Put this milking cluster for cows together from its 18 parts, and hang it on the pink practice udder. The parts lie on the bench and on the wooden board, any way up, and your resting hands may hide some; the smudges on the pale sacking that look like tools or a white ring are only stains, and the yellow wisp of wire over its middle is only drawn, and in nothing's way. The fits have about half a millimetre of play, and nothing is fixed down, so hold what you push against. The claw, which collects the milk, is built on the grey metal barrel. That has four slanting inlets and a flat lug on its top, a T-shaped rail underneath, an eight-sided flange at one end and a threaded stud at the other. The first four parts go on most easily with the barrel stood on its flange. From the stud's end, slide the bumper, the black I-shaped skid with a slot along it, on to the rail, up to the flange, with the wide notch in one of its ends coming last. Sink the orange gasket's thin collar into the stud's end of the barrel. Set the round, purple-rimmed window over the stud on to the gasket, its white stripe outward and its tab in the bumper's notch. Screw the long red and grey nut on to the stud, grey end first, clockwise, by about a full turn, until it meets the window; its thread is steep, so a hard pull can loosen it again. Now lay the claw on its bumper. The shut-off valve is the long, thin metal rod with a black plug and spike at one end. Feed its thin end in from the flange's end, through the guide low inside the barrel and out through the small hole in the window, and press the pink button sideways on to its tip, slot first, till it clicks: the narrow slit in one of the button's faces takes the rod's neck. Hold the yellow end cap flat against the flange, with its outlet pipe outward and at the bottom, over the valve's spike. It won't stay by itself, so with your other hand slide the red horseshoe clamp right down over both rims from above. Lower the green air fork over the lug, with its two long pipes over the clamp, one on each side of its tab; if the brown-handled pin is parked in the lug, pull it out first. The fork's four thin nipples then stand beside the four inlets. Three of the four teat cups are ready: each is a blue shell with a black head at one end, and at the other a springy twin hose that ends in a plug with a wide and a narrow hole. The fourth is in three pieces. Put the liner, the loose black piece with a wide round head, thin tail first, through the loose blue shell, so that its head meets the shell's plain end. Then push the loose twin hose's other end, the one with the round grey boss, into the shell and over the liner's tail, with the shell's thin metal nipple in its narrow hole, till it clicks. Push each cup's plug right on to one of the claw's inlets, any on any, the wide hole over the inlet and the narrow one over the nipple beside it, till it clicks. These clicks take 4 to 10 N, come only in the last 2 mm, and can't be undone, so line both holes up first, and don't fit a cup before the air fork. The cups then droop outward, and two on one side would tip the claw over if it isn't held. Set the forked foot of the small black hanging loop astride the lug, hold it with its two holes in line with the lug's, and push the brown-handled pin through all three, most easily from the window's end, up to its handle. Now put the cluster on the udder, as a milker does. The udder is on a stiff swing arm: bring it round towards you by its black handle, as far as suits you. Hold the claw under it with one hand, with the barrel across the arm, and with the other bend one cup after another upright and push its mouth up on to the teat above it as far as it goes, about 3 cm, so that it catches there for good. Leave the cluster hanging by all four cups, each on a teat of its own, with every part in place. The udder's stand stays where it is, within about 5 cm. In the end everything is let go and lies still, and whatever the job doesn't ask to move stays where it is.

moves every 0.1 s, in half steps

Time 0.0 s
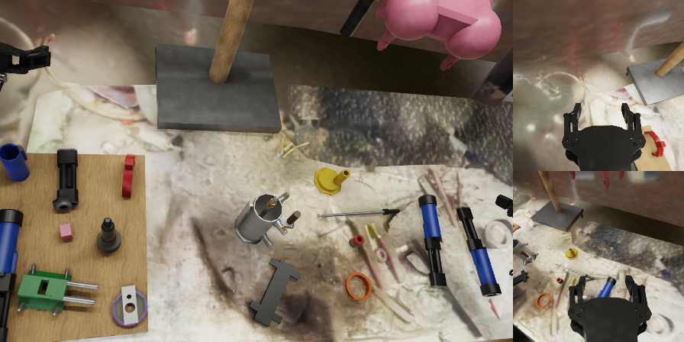C559 R642623325457556570585500552072e656629214 L449622353512556582599498487073e433618227

R479508502504494498469
R456518505506488497469
R427528507510478496480e498498487
R410534508511470494500e507490487
R393546502511458491500
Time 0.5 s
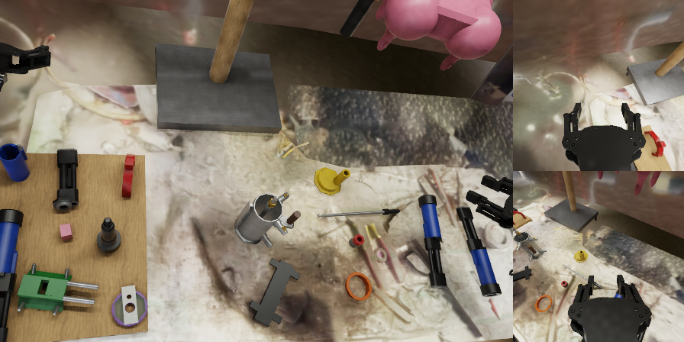C559 R626628327446552566574492567042e656628213 L449622353512556582599498487073e433618227

R381548503513452490500
R384550494511448488500
R391548487512448487500e537464530
R400548477511448483500e545452534
R410550467509446481500
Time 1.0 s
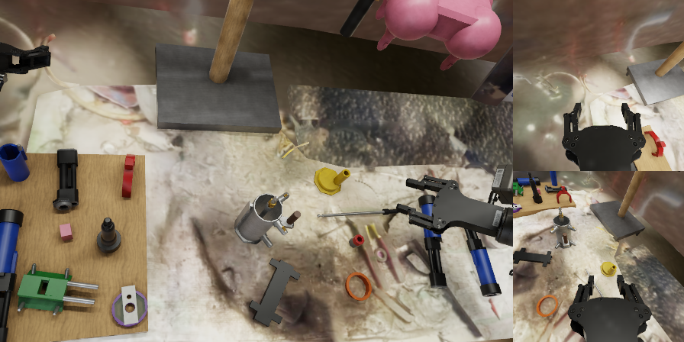C559 R598640323427554542534476591042e663622220 L449622353512556582599498487073e433618227

R420544459509446479500
R427542455508448477500
R432538446508448477500e531444557
R439538442509448476500e528444560
R446536438508450472500
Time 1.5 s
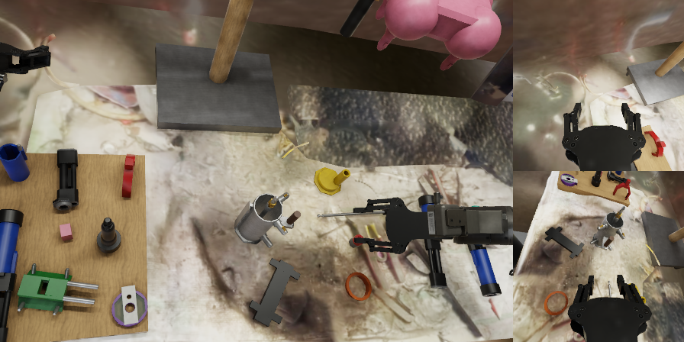C559 R581650310427567512484466593042e669612235 L449622353512556582599498487073e433618227

R448534436508450472500
R449530440508450472500
R449528443508450472500e476508574
R449524452508452469500e468504586
R457528459508454466500
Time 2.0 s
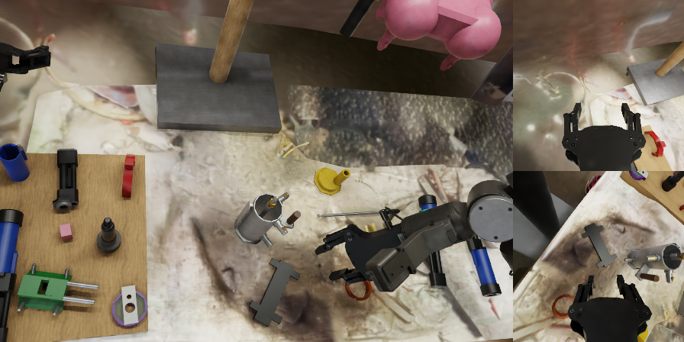C559 R569659296449585489438472574042e662612254 L449622353512556582599498487073e433618227

R454524470509456464500
R461526482509458459500e449412637
R469522498510466460500e434406630
R475520509511472463500
R483512517508480469500
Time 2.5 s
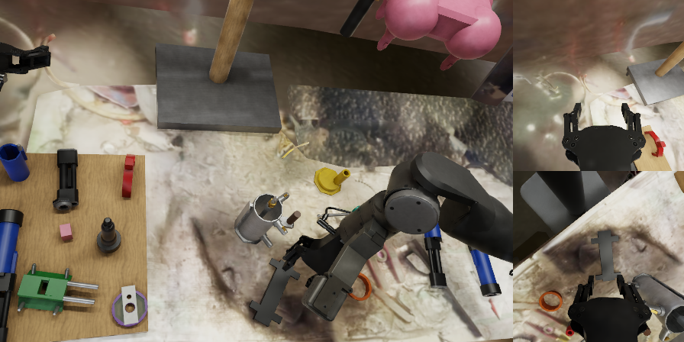C559 R561664293479597484415490551042e650597281 L449622353512556582599498487073e433618227

R488508519505486474500e433432564
R498504517505492483500
R502502513504496490500
R503500506
R499500504e494482506
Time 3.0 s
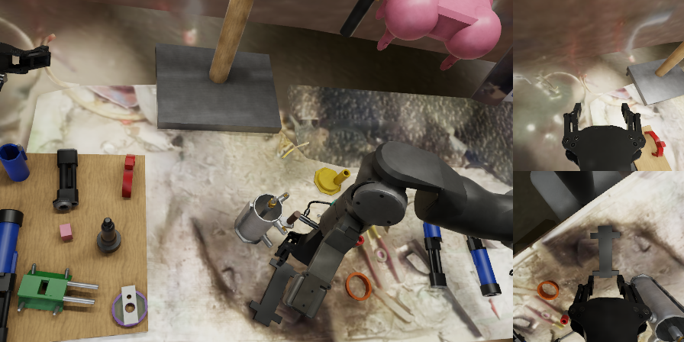C559 R559665296493599486410500545042e640588289 L449622353512556582599498487073e433618227

Re497482503
hold
hold
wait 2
R499508499
R496516496
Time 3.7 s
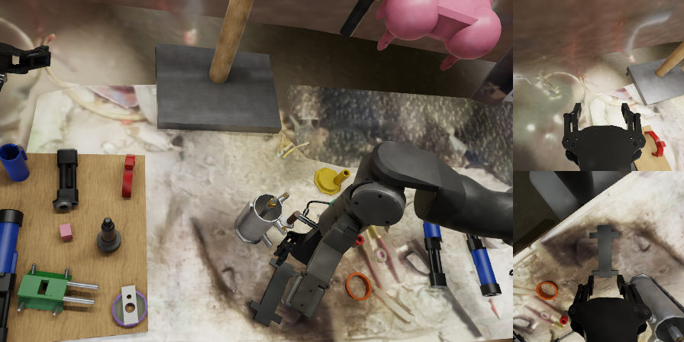C559 R559666296493599486411500545042e639586290 L449622353512556582599498487073e433618227

R494528492499498501500
R493536490e489484509
R496538490e486476509
R500534494
R500528494
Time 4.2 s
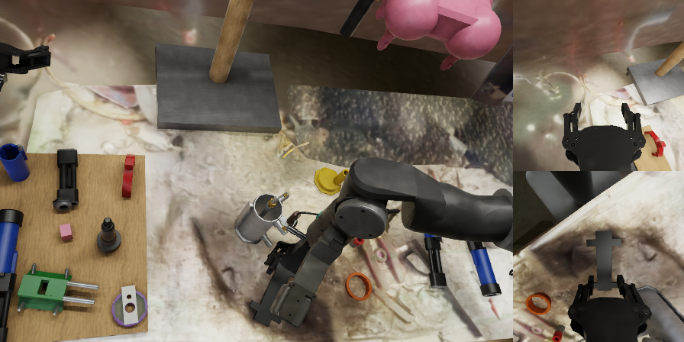C559 R557674294492599486410500544042e636585291 L449622353512556582599498487073e433618227

R500524494
R501516499e492478506
R501510499e490470507
R503504503
hold
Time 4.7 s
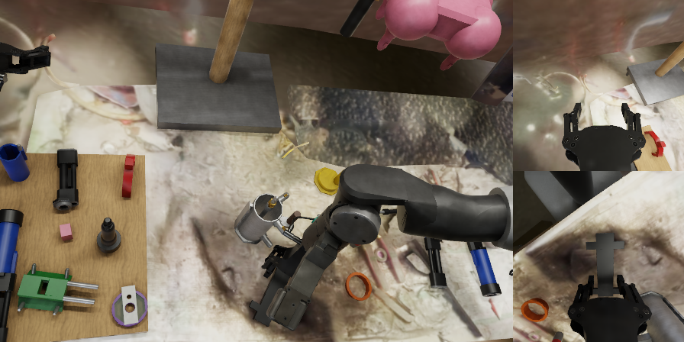C559 R557677293493599486410500544042e635582292 L449622353512556582599498487073e433618227

hold
hold
hold
R500500500501498501460
R500500500501498501460
R503498500500500500471
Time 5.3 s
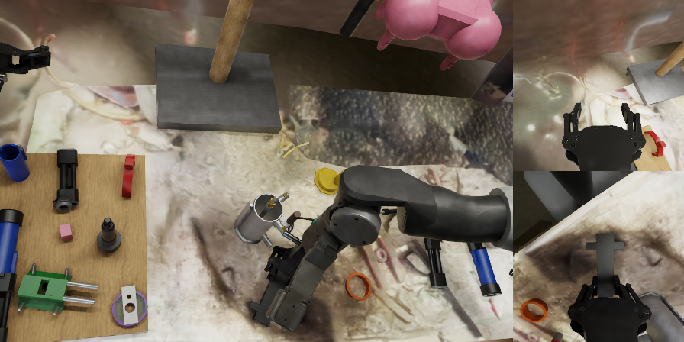C559 R557677293492599486410499544028e635582292 L449622353512556582599498487073e433618227

R501498501500500500473
R501500501500500500473
R501500501500500500473
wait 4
R501490499 L487502502503494508470
R501478499 L475504501503486517470
R499464499 L469504501508480527480
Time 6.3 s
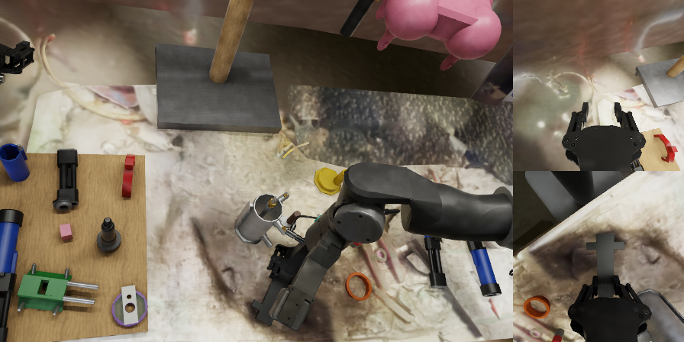C559 R557674293492599486410499543028e636580292 L444623354501555584600508494045e433619226

R497456500e500458500 L465500502511478535495e495496487
R492428506500504503490e506446494 L466496501514476541500e491492486
R486406514500508506490 L463492498514476546500
R478388523500514511490 L476486496517478549500
R470382529500520514490 L481482493518480551500
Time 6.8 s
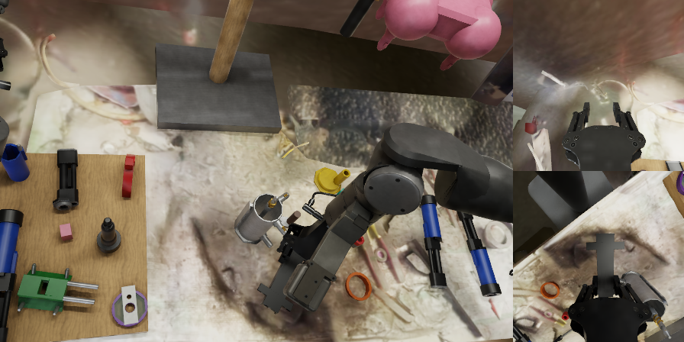C559 R554653296486598485414496551028e638570290 L433618354462533586586546521043e434620224

R464382532500524517490 L491478492517484549500
R463382536500524517490e508448486 L494472489518486551500
R460384539500528517490e503446486 L501466487521488550500e494494497
R456386546503532517490 L507466484521490550500
R449392548502534518490 L511460480520492552500
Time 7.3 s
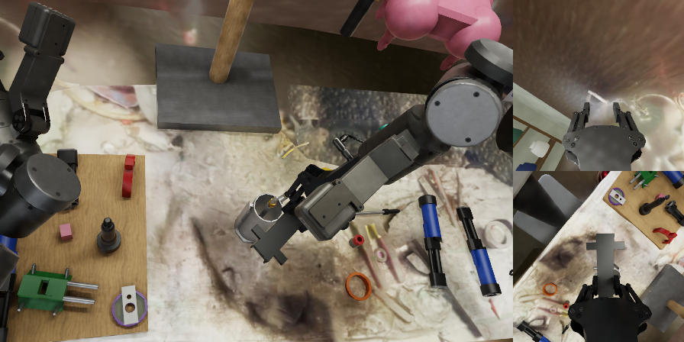C559 R545627303470595489429486569028e640561287 L432609350444497583557571541043e434620224

R443396551503538520490 L516460477520494552500
R435420559503544520490 L524458475521496553500
R428440564502548521490 L528460477520498555500
R424490565500550517490 L533460474518500553500
R422528567500550514490e448538534 L538458472520502555500
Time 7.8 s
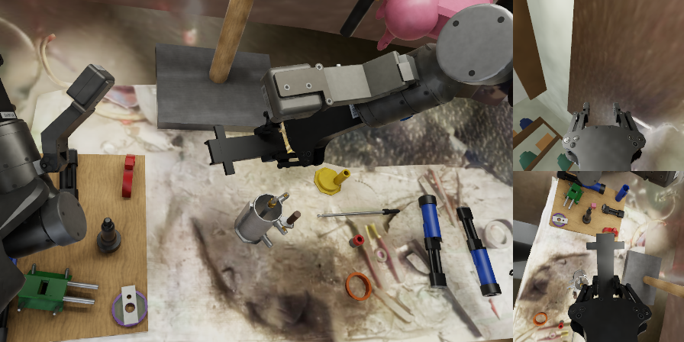C559 R526611322452587510471474592028e633560290 L439595343456451575514579559043e431617223

R437560548497538509490 L545460471521504553500
R451568536499528504490 L547464471518504553500
R467564523499520501490 L552468469518506553500
R475554512499512501490 L554470469520508555500e491486489
R486534506499506501490 L557476472517510555500e493488487
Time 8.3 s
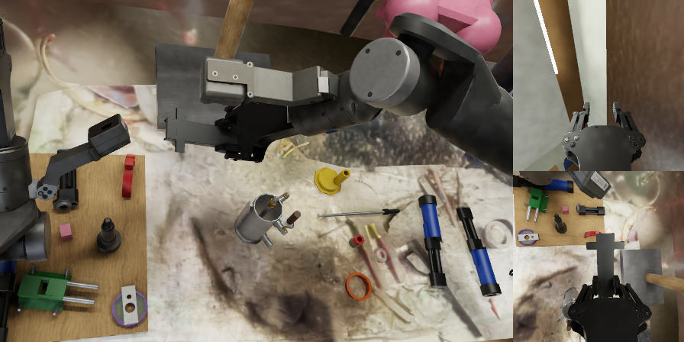C559 R517625330452586520491473596028e625571296 L454585335493424565482565574043e429612221

R492522500 L555482472515510553500
R497508500e497486500 L555486472515512553500
Re499478499 L559490473517514555500
L559496476514514555500
L558500478514512555500
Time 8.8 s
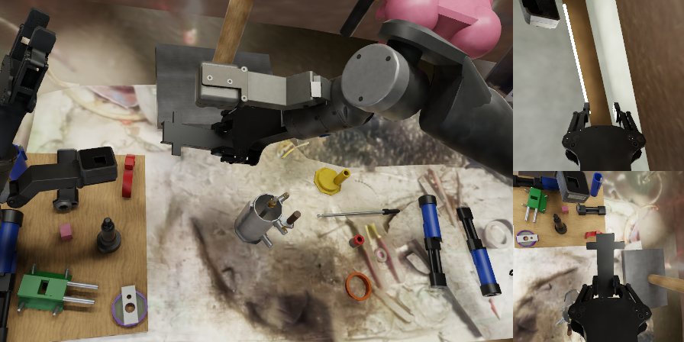C559 R516627330452586519492474596028e624570296 L469583328534423553466542584043e426606220

L556506479514514555500e493480499
L556510482511514555500e494482500
Re497478497 L549514486511512555500
Re497474497 L548516488511514555500
L544524492508514555500
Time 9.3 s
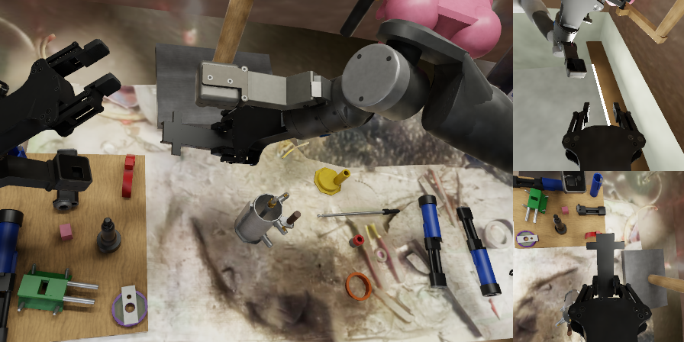C559 R516627330452586519492474596028e624567295 L486588322579450537465512593043e424600221

L542528493508514555500
L537532496507512556500
L535532498507512556500
Re497482497 L530534501505510555500
Re497478497 L528538505505508555500
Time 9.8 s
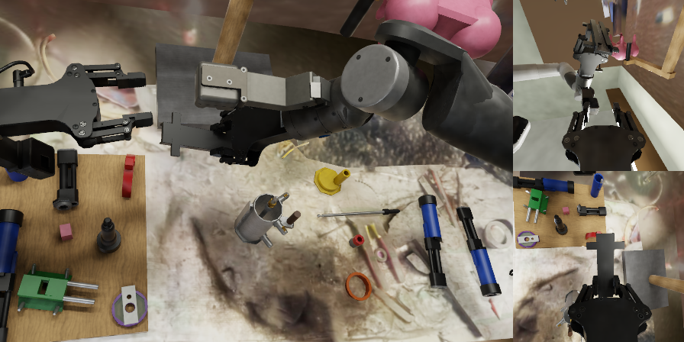C559 R516627329452586519492474596028e624566295 L495598321596491526473494596043e423595224

L527540506504508556500
L524538507504508556500
L519536509504506556500
L517538511504504556500
L516530510505504549500
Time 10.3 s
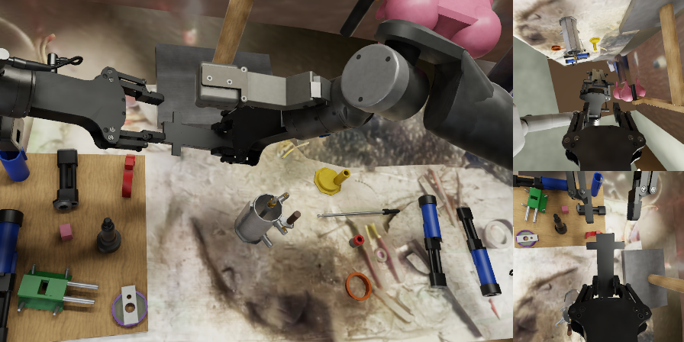C559 R516627330452586519492474596028e624564295 L500611324587545522486479597043e424590232

Re497482497 L514524508504504542500
Re496478496 L511516508504502534500
L510510507505500527500e502464516
L507506504503500517500e499462507
L501504501502500510500
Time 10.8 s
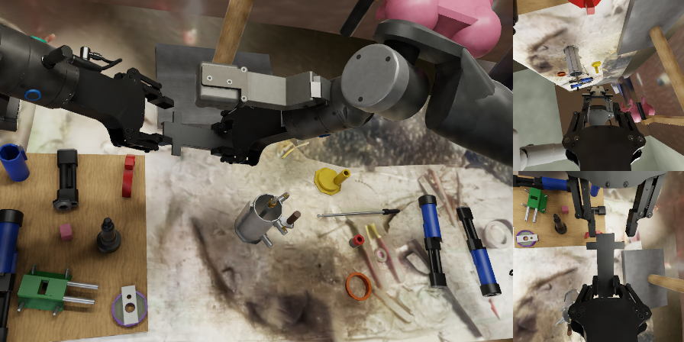C559 R516627330452586519492474596028e623562294 L502615326574564523492474596043e425585236

hold
hold
hold
hold
L508506500
L520512500500500503500
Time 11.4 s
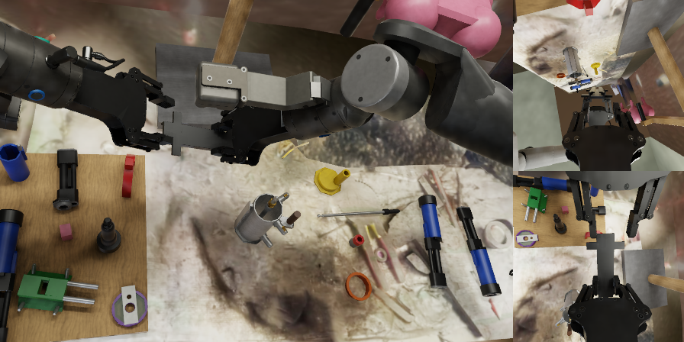C559 R516627330452586519492474596028e623562294 L502616326572565524492474596043e425584237

L532518498
L540522496501500501500e502486507
L537526499e503484508
L533526501
L527520504
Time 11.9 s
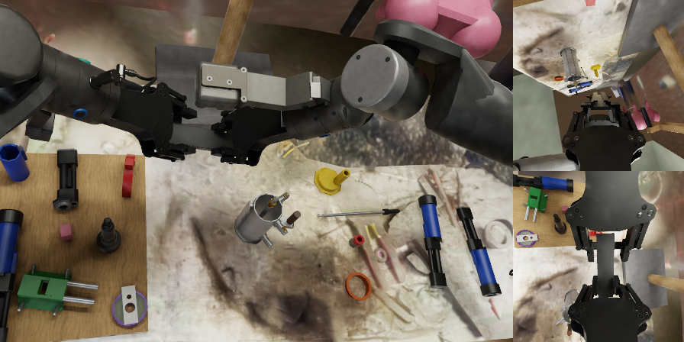C559 R516627330452586519492474596028e623562294 L511621327571566525492472596043e426582239

L523518502
L514514503
L510510501e502484504
L504506501e500484500
L500500500
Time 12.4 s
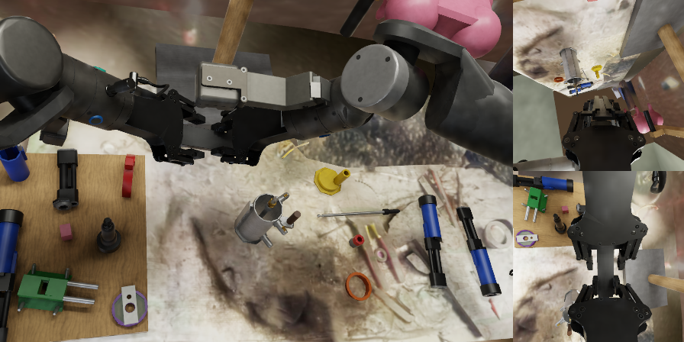C559 R516627330452586519492474596028e623562294 L513624327571566524492473596043e427581241

hold
hold
hold
L500500500501500501460
L500500500501500501460
L500500500500500500471
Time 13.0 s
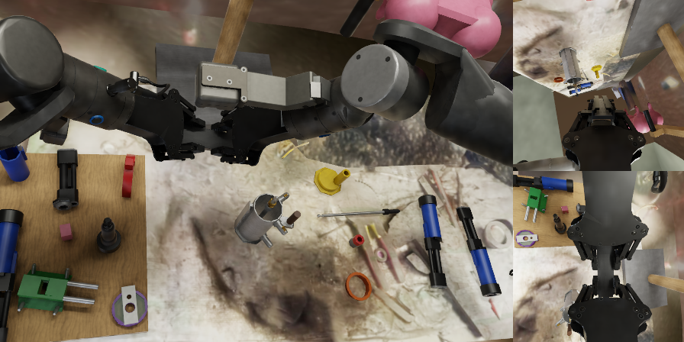C559 R516627330452586520492474596028e623562294 L513624327571566524493472596028e427581241

L500500500500500500474
L500500500500500500474
L500500500500500500474
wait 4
R500500500500502500514
R500500500500502500511
R500500500500500500509
hold
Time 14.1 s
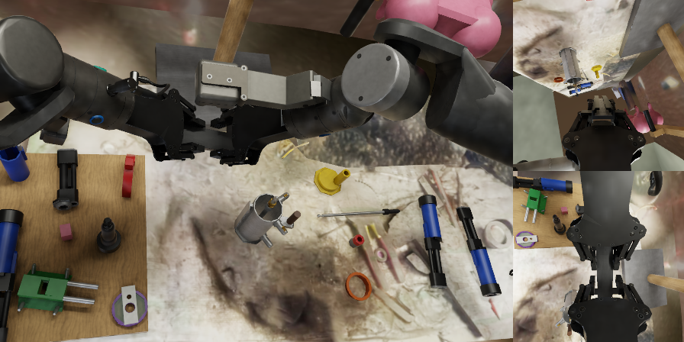C559 R516627330452586520492474596037e623561294 L513624327571566525493472596028e427581241

hold
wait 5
R506490497
R511478494
R520462494
R522454491
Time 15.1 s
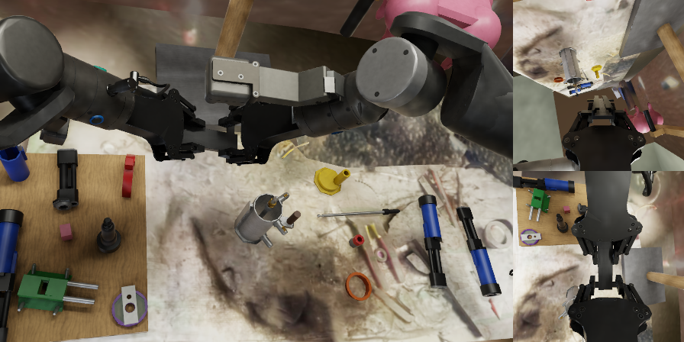C559 R519622329453586519492474596037e626559293 L513624327571566525493472596028e427581241

R521460492
R515468493
R511480494
R506486497e504478490
R503492497e501482493
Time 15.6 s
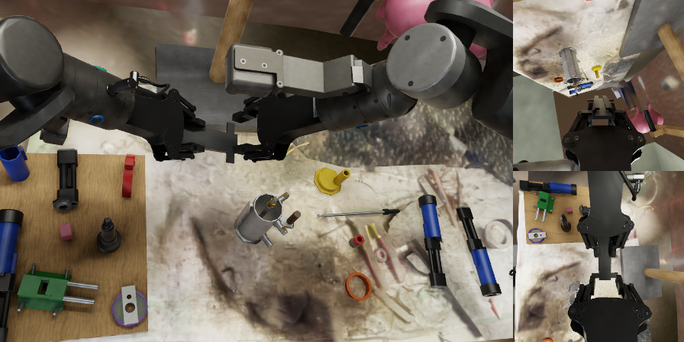C559 R522617327452586519492474596037e629555291 L513624327571566525493472596028e427581241

R501496501
hold
hold
R520498494495500509494 L502490504494502492490
R539496488489502517494 L502480510487506482490
R566512483485504527500 L503470517481502471490
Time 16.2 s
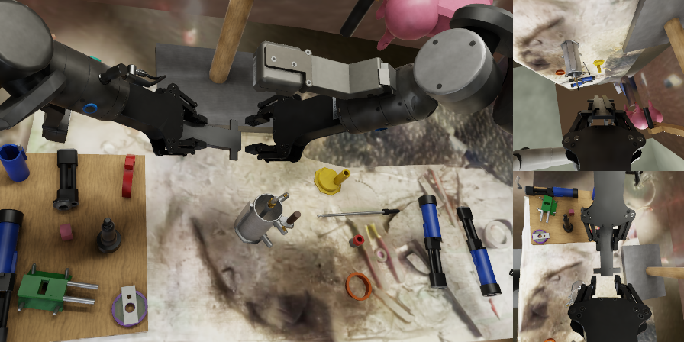C559 R526616327447583517494476597033e635557288 L514622327576562520493478597028e427582243

R577526474482502533500 L506466520477498464490
R589554474479504533500 L509468520474492458490
R589570474482504533500 L510468521469486454490
R584588473484506529500e582582423 L507474518467478457490
R579596476485506524500e564574428 L505478515465474461490
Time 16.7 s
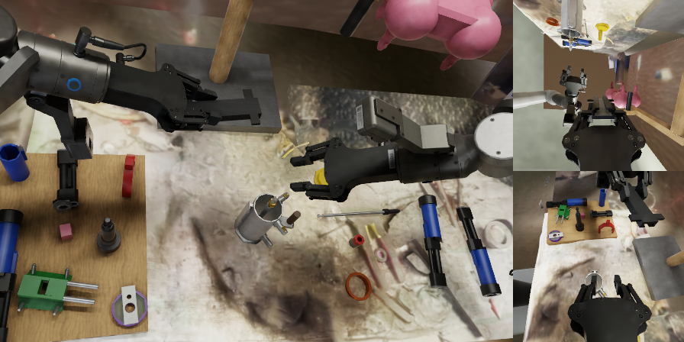C559 R547631320424564508502490600032e662575271 L517612333593531517478512597028e429587245

R569600477486506523500 L500482511464468465490
R565602482489508520500 L499486510463466470490
R559596485490506516500 L497490506463464475490
R551586488492506511500 L496492507463462478490
R538570492495506509500 L494496503461462482490
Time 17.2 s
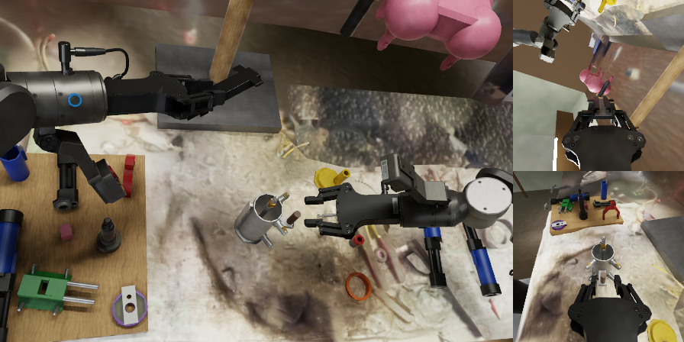C559 R561652316414551507507498600032e669585260 L516608337589518541456550574028e425590236

R528558494496504507500 L494498503461462485490
R518536498 L494500500462462488490
R513524498e500516494 L496502499462462491490
R504510498e501512496 L497504497460462492490
R503504500 L497504497460460495490
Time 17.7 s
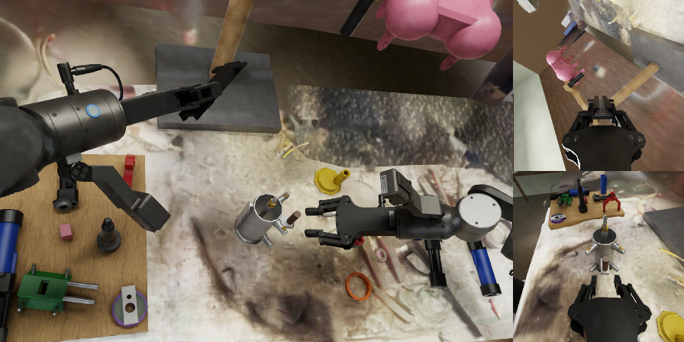C559 R564659315413549507508500600032e669588259 L513610338571530563442576530028e423588229

R503500503 L498506496460462498490
R503500503 L501504493459464497490
R503500503 L506506494459464497490
R503500503 L510508493460464498490
L515510490458466498490
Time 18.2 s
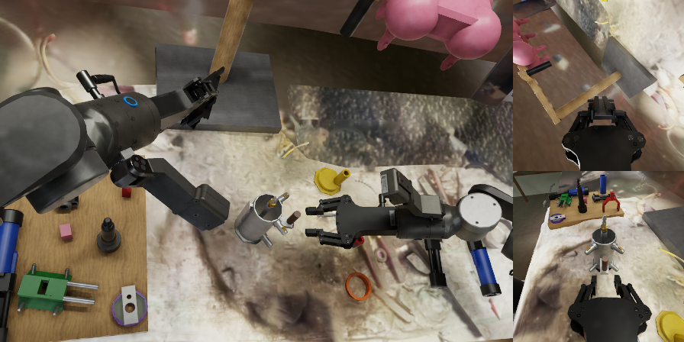C559 R564659315413549507508500600032e669588259 L512615337548556568442578476028e425586235

L518512487458468498490
L521512487456468497490
L522516485453468497490
L528516485453470497490
L531518482452472495490
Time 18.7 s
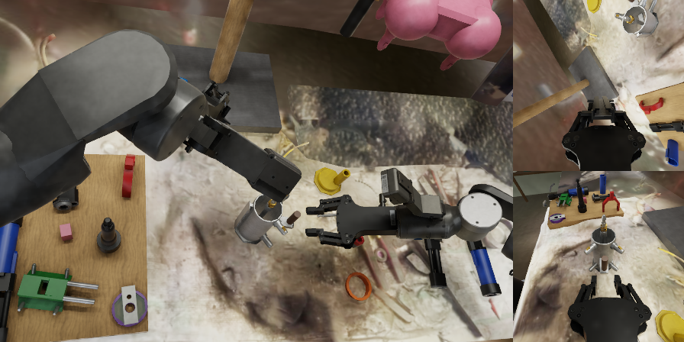C559 R564659315413549508508500600032e669588259 L517620332532582549458558430028e433583252

L536522477450472494490e545462563
L539524477450472491490e545458554
L540526475450476491490
L543530472449478490490
L545530471454482487490
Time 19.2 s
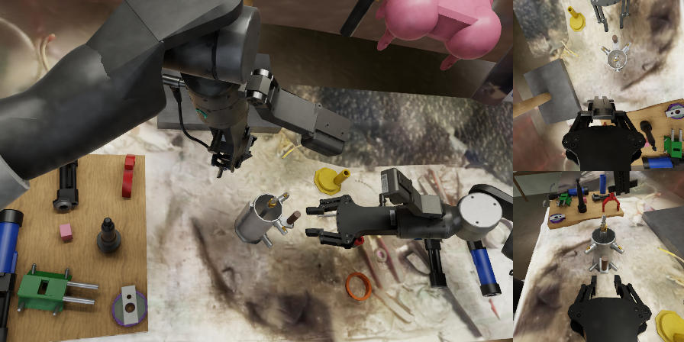C559 R564659315413549508508500600032e669588259 L528627324532594514480521404028e444579265

L542528474460484487490e529492525
L536524477469486487490e517486514
L527522484479488491490
L517516485486494495490
L513512490490498496490
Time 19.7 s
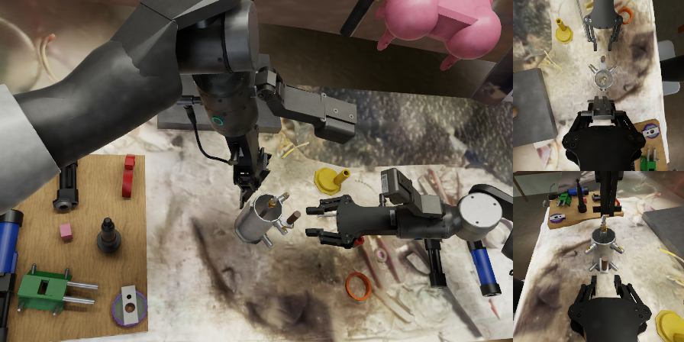C559 R564659315413549508508500600032e669588259 L535632318541591497490501400028e448579269

L507504496e500484500
Le499482499
L497498503
hold
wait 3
R492504500
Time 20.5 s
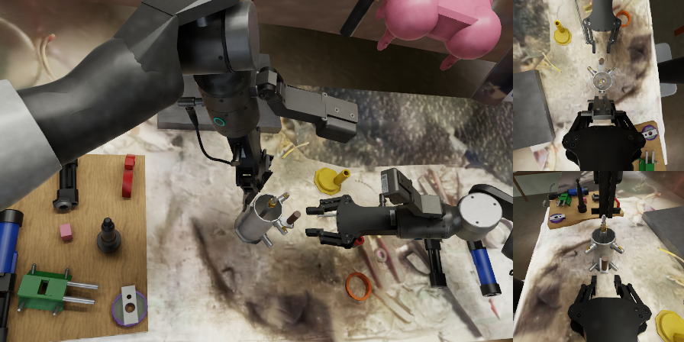C559 R564659316413549508509500600032e669588260 L536633318541591496491499400028e448577269

R486508500
R473512499501500499500
R467516499
R465516497
R466518498499500499500
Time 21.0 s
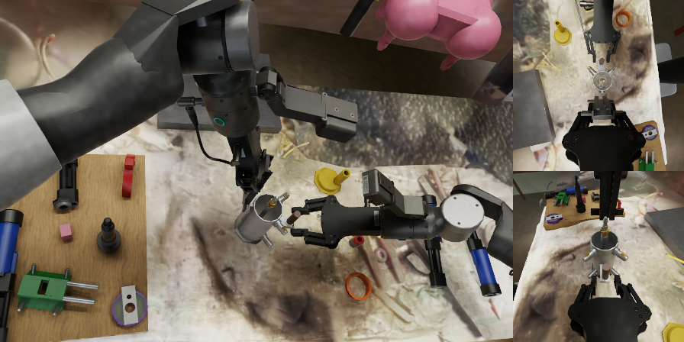C559 R557662316414550508509499600032e666590263 L536633318541591496491499400028e448577269

R475516501
R479512499
R487508502
R492504500
R496502499
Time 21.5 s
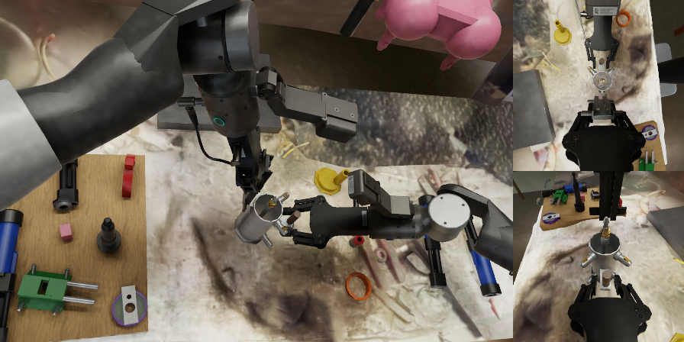C559 R554664316414551508509499600032e664591266 L536633318541591496491499400028e448577269

R496502499
hold
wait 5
R500500500500500500468
R500500500500500500468
R500498500500500500480
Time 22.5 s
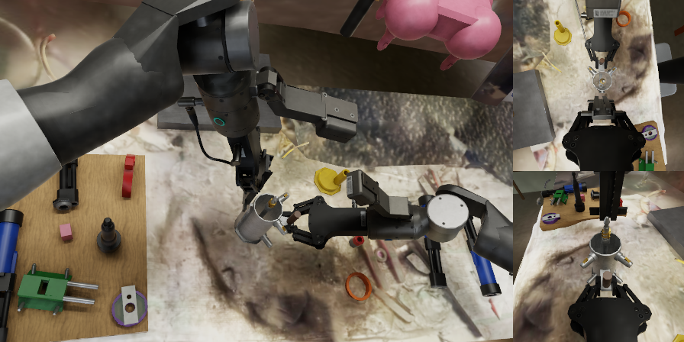C559 R554665316414551508509499600018e664591266 L536633318541591496491499400028e448577269

R500498500500500500483
R500500500500500500483
R500500500500500500483
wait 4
L503502497501500499490
L506504494
L508506489501500499490
L510508490501500496490e494484494
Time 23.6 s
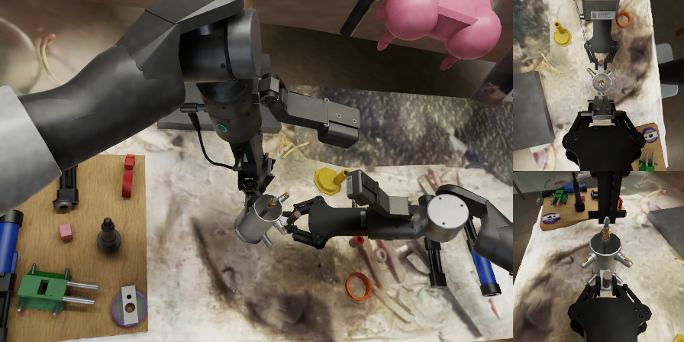C559 R554665316414551508509499600018e664591266 L538633317543590496491500400028e448578268

L507512493e494480494
L494516500
L497510500
L499506499
L499504499
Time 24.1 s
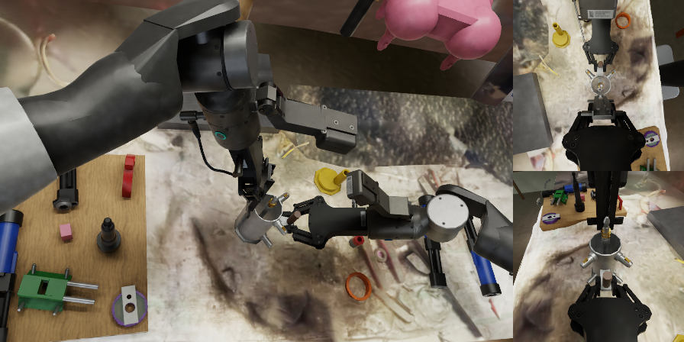C559 R554665316414551508509499600018e664591266 L538635316543590497491501400028e448576268

Le499490499
Le500490500
hold
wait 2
L500502500
L500504500501502501490
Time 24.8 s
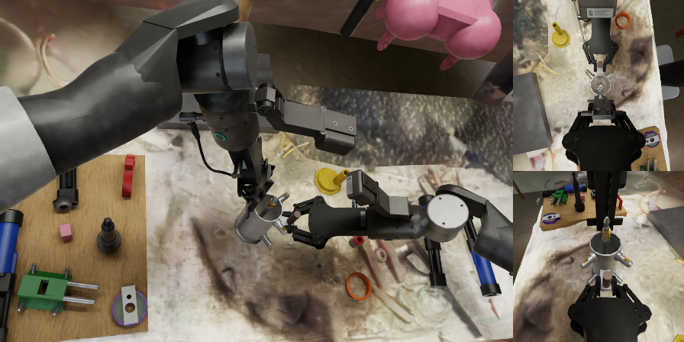C559 R554665316414551508509499600018e664591266 L538636316543590497491501400028e447574268

L500504500
hold
L500502500e503484500
Le501482499
L499502501
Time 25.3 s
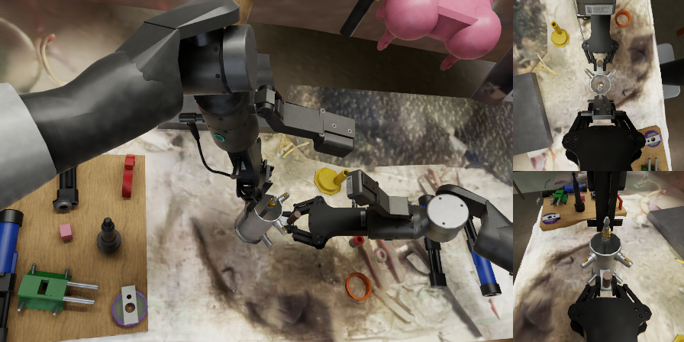C559 R554665316414551508509499600018e664591266 L538637316543590497490501401028e448572268

hold
L501502499
L501502499
L501504499
L501506499e503488500
L501506499e503486500
L499504501
